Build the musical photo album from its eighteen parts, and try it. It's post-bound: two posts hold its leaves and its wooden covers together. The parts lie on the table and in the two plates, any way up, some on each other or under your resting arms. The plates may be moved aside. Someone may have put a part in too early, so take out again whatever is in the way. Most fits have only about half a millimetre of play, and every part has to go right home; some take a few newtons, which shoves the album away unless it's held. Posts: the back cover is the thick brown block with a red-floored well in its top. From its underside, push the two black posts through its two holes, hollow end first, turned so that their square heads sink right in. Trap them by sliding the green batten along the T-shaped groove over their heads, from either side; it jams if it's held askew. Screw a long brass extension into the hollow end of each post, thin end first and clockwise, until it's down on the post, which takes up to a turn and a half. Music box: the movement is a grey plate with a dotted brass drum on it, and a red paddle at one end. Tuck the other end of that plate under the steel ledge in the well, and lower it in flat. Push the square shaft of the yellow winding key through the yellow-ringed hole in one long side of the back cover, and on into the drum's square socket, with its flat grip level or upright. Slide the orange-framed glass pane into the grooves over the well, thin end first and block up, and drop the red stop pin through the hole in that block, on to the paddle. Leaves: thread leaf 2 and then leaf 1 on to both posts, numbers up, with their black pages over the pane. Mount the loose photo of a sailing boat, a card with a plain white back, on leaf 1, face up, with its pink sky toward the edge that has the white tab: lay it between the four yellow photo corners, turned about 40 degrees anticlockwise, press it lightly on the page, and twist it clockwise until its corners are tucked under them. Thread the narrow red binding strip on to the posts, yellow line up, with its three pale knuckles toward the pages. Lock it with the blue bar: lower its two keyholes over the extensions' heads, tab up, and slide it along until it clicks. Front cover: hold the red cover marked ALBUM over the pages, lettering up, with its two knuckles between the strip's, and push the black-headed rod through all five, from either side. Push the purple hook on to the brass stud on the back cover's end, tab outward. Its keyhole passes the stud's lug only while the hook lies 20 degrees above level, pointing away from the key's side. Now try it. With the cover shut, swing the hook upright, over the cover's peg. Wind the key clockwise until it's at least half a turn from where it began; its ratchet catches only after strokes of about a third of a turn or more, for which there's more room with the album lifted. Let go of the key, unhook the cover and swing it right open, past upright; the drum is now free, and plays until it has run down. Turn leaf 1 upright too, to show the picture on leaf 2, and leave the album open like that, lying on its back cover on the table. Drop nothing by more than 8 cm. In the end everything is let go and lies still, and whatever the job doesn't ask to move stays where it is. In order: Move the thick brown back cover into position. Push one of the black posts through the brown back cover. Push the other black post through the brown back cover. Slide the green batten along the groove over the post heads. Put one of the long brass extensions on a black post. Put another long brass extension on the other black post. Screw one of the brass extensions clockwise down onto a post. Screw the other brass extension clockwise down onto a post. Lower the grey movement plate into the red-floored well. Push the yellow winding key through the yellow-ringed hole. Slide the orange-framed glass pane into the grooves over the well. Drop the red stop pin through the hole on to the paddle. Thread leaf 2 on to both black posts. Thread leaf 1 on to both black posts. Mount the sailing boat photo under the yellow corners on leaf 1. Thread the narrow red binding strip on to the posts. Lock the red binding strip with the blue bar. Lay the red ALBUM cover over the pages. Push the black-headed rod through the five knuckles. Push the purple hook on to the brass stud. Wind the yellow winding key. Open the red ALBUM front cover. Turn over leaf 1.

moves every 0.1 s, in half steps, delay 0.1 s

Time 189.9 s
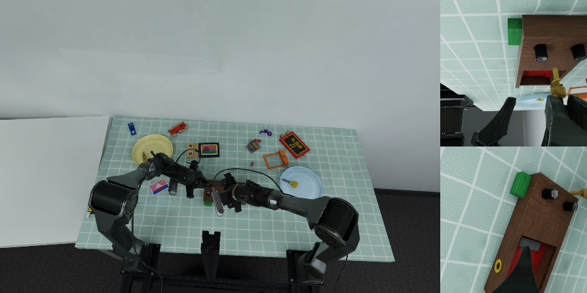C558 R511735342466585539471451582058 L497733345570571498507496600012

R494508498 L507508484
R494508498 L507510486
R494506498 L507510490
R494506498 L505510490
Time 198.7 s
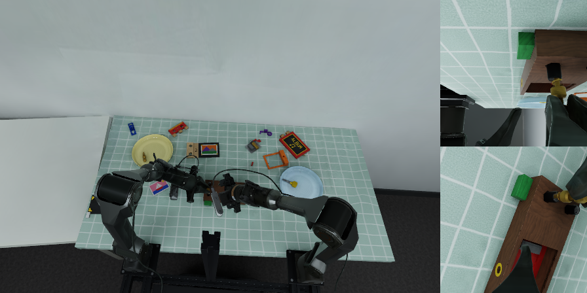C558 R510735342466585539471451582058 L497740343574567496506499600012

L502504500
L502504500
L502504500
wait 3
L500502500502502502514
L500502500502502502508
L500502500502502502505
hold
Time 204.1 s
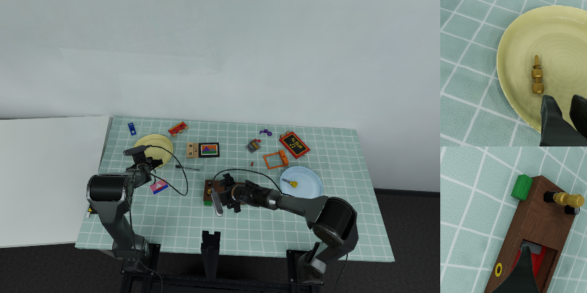C558 R510736342466585539471451582058 L428747381484573566596495528020

L486502497500500508500
L486500497502500506500
L488500497
L488500497
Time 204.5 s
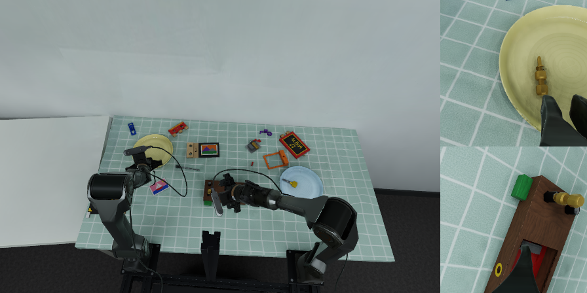C558 R510736342466585539471451582058 L427748381483573567597499525020

L490498497
L490498497
L490498497
L490498497
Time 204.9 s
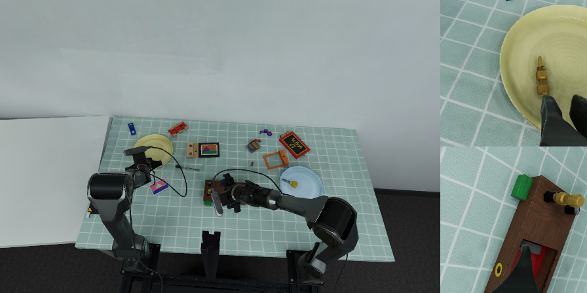C558 R510736342466585539471451582058 L427748381483573567597500525020

L490498497
L490498497
L490498497
L494498496
L494498496
L496498498
L496498498
L496496498
L496496498
L496496498
L496498498
L496498498
L496496498
L496498498
L496496498
L496496498
L496496498
L496496498
L496496498
L498496498
L498496500
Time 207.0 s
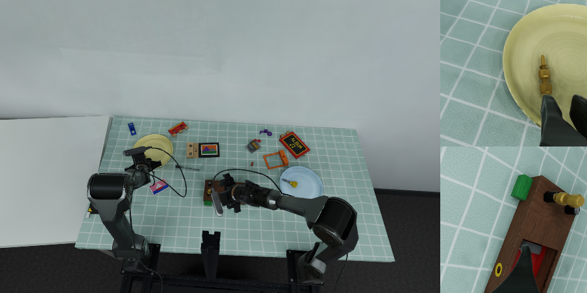C558 R510736342466585539471451582058 L426748380482573566597500526020

L498496500
L498496502
L498496502
L498496502
L498496502
L498496500
L498496500
L498496500
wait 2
L495506512
L489514521
L490518525
L492518529
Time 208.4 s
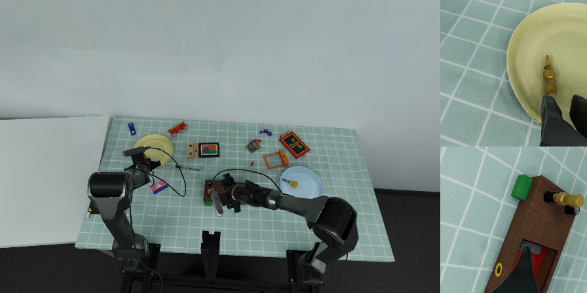C558 R510736342466585539471451582058 L425750381482573566596500527020

L496514528
L496512526
L497508520
L497508518
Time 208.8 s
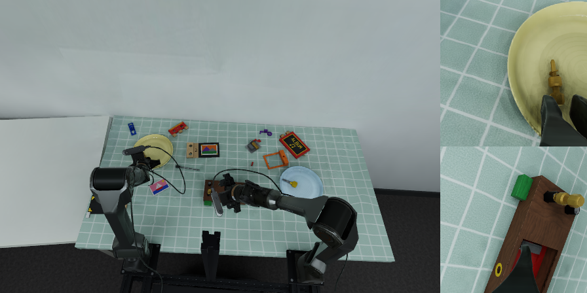C558 R510736342466585539471451582058 L424752384482573566596500527020

L497508520
L499506518
L499506516
L499506514
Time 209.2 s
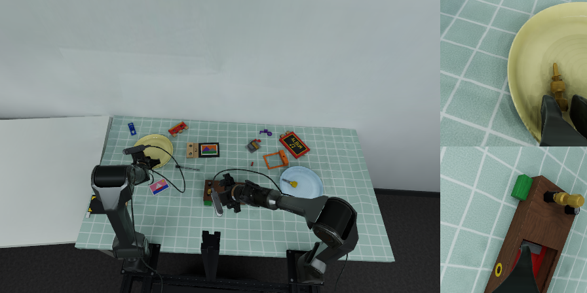C558 R510736342466585539471451582058 L424753385482573566596500527020

L499506514
L499506512
L501504510
L500504508
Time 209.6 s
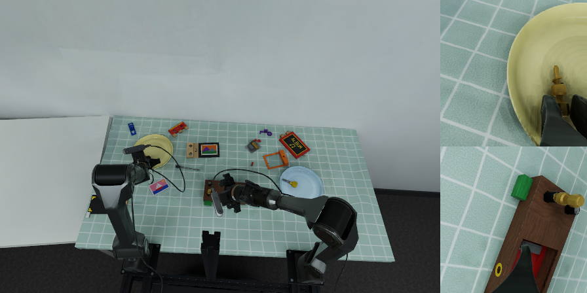C558 R510736342466585539471451582058 L423754386482572567596500527020

L500502508
L500502508
L500502508
L500502508
L500502508
L500502506
hold
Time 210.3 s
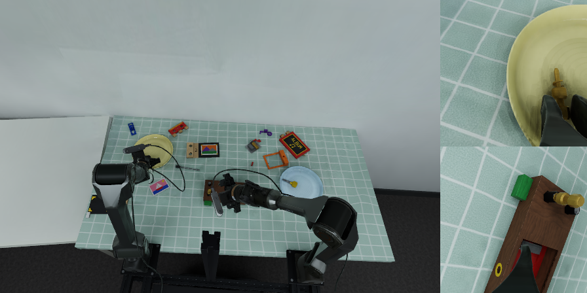C558 R510736342466585539471451582058 L423754387482572567596500527020

hold
hold
L502502500500502500480
L502502500500502500480
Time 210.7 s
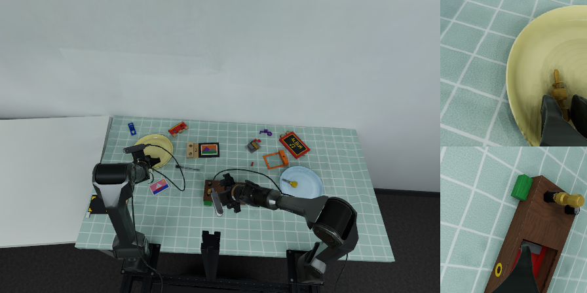C558 R510736342466585539471451582058 L423754388482572567596500526016

L502502498500502500488
L500502498500500500488
L500502498500500502488
hold
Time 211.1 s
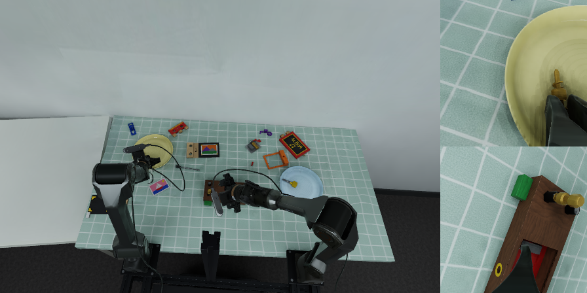C558 R510736342466585539471451582058 L423754388482572567597500526012

hold
hold
hold
hold
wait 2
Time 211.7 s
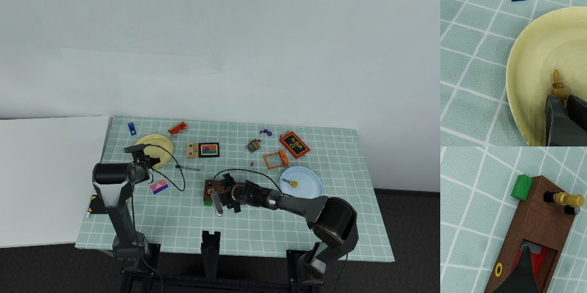C558 R510736342466585539471451582058 L423754388482572567597500526012

hold
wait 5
R519486511500508500500 L504478498498500498490
R540472524500516500500 L506456498
R560458528500526502500 L516448501499498488490
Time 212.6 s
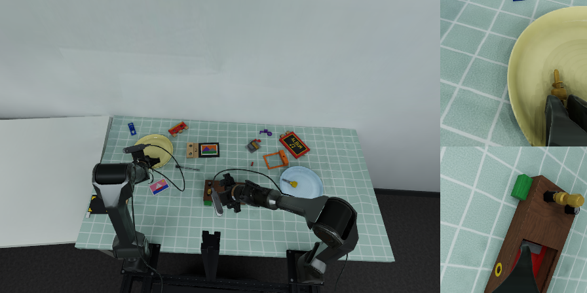C558 R511735342466585539472451582058 L423753387481572567596501526012

R574450531498532504500 L527448508501494480490
R578448529496534504500 L533452516502490474490
R555464519496524502500 L525462516503492480490
R553466513496522502500 L535462516502490474490
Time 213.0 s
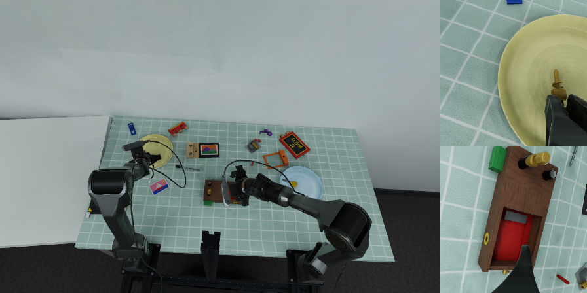C558 R521728348471585544486451586058 L426748387486575565595493529012

R559462512496524504500 L547460515502488464490
R559462510498524504500 L561456514501484456490
R551468507498520504500 L567456514499482452490
R538478502498514502500 L571458510495484452490
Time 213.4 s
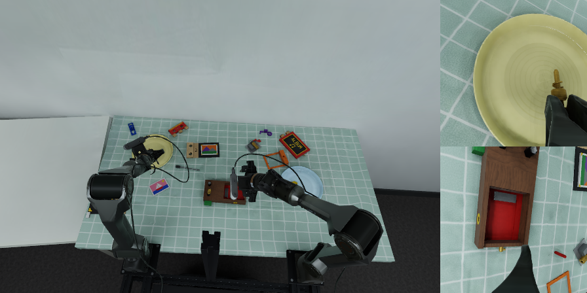C558 R529723350474585546497452587058 L434744387495578563590477537013

R530484500498512502500 L572458505493484450490
R522488499498508500500 L574460499491484450490
R518490497498508500500 L576460495489484453490
R516490497498506500500 L576462493487486453490
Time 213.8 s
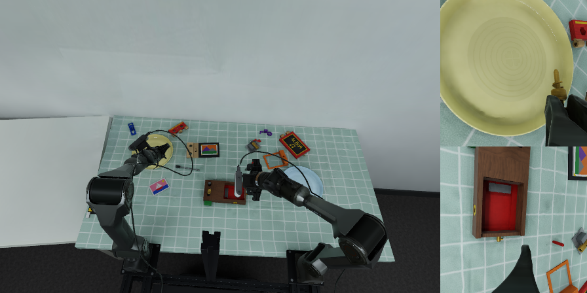C558 R533721350476585547501452588058 L445741387509581558578458547013

R514490499498506502500 L575462489485486453490
R512492499 L577464485483488455490
R508492500 L579464481481488455490
R506494498 L579466479477488455490
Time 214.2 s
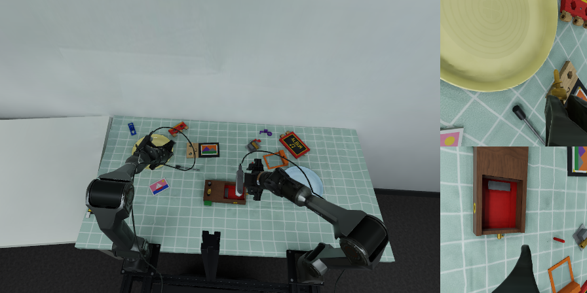C558 R534720350476585547504453588058 L457738384524583551562447558013

R506494498 L577468475475488457490
R508494498 L576470471473488460490
R506494498 L574470469471488460490
R506494498 L574470467470488462490
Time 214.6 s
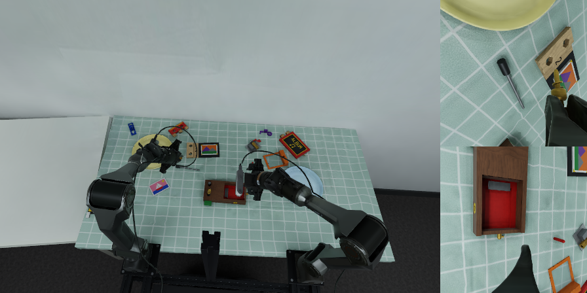C558 R534720350476585547504453588058 L470736378540583539542446572013

R506494498 L572472465468488462490
R506494498 L570474462466490464490
R506494498 L568478460464490466490
R506496498 L567482456462490468490
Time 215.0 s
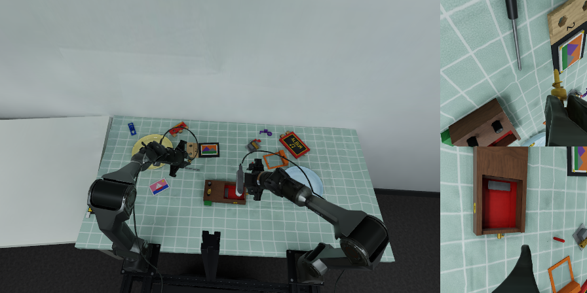C558 R534720350476585547504453588058 L479734373550581530529452583013

R504498500 L565486454460490470490
L561488454458490471490
L559488452456492473490
L555488454456492475490
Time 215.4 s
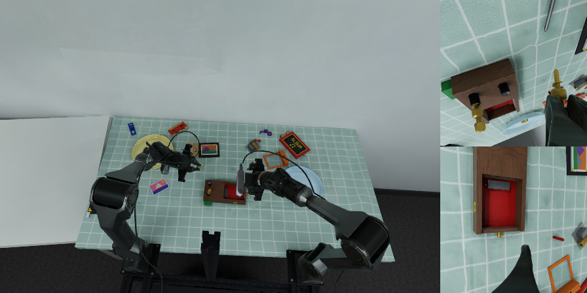C558 R535720350476585547504453588058 L488733365561578516517468593013

L549486457459494479490
L536486468469496484490
L530488474475496486490
L527490478477496487490
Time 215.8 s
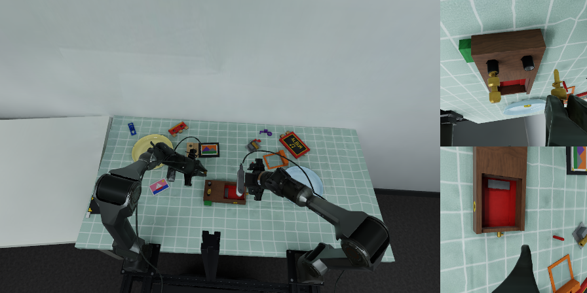C558 R535720350476585547505453588058 L494733358567574504510486598013

L523490483481498491490
L519494483484500493490
L517496485486500493490
L515496489490500493490
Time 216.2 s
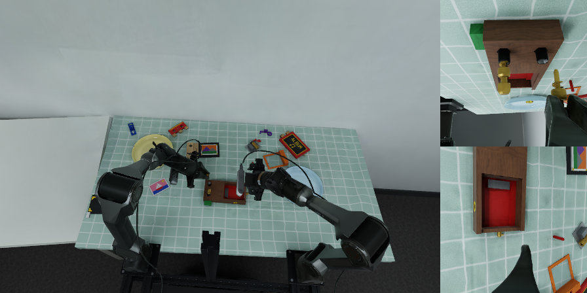C558 R535720350476585547505453588058 L497734356569572499507494600013

L512498493492500495490
L510504493494502494490
L508502494496502496490
L508502494
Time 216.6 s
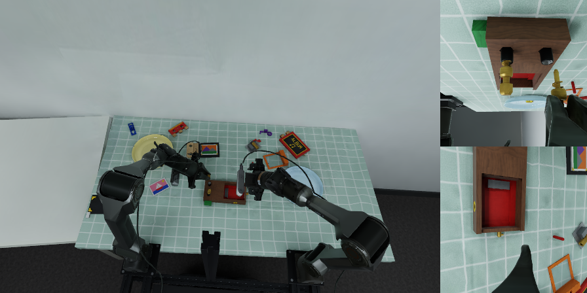C558 R535720350476585547505453588058 L498735355570571498506497600013

L506502494
L506504494
L504504496
L504500496
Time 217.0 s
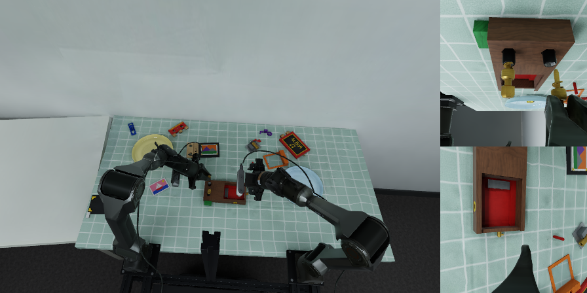C558 R535720350476585547505453588058 L498736355571571497506498600013

L504498498
L504498498
L504498498
L504496498
L504496498
L504496498
L504496498
L504496498
L504496498
L504496498
L502496498
L502496496
L502496496
L502496496
L502496496
L502496496
L502496496
L502496496
L502496496
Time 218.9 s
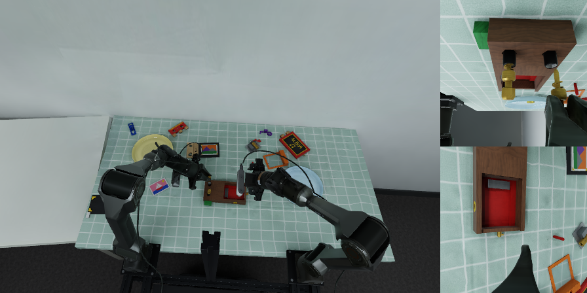C558 R535720350476585547505453588058 L498736355571570497506498600013

L502496498
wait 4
L500500500500500498490
L500502500500500496490
L500504500
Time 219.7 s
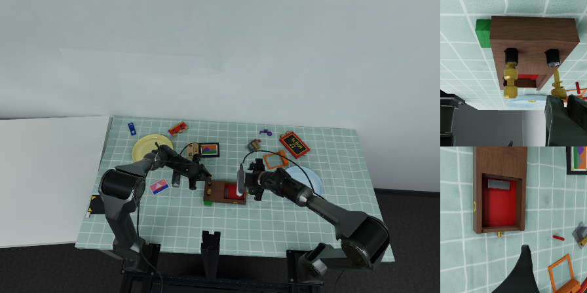C558 R535720350476585547505453588058 L499736354572570496507499600013

L500506500
L498508500498500498490
L496510498
L496510498
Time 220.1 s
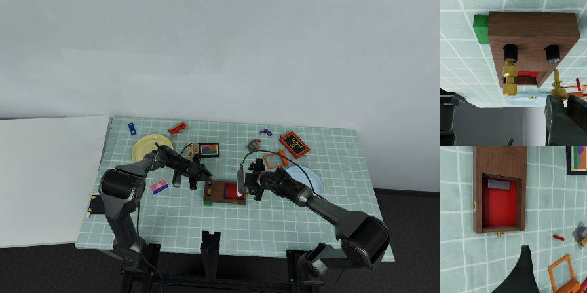C558 R535720350476585547505453588058 L500735354573568496508498600013

L496508500
L494508500
L494508500
L494506500
L496506500
L496508500
L494508500
L494506500
L494506500
L496506500
L496508500
L494508500
L494506500
L494506500
L494508500
L494508500
L494506500
L496506500
L496508500
L494506500
L494506500
L494508500
L494508500
L494506500
L496506500
L496506500
L494506500
L494506502
L494506500
L494506500
L494506500
L494506500
L494508500
L494508502
L496506502
L496506502
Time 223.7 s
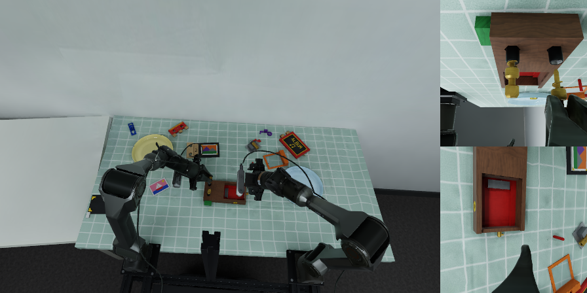C558 R535720350476585547505453588058 L500736354573568495508498600013

L496506502
L496504502
L496504502
L496504502
L496504502
L496504502
L496504502
L496502502
L498502500
hold
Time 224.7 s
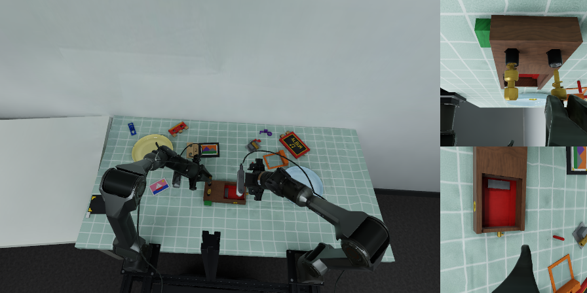C558 R535720350476585547505453588058 L499736354573568495508499600013

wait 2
L498504500
L496508500
L496512502
L496514502
L498512502
L498510502
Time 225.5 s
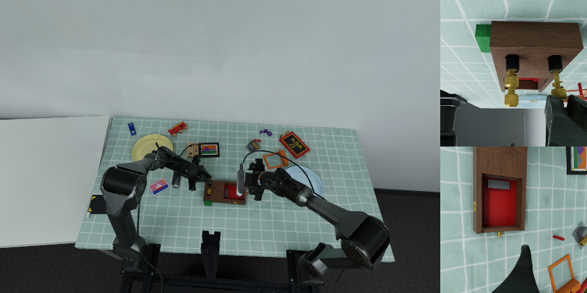C558 R535720350476585547505453588058 L499738354573568494508499600013

L498508502
L498508504
L498506504
L498504506
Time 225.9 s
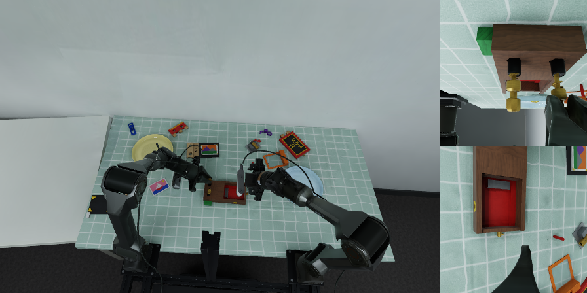C558 R535720350476585547505453588058 L499739353573568494509499600013

L498504506
L498504506
L498502506
L498502506
L498502506
L498502506
L498502506
L498502506
L498502504
hold
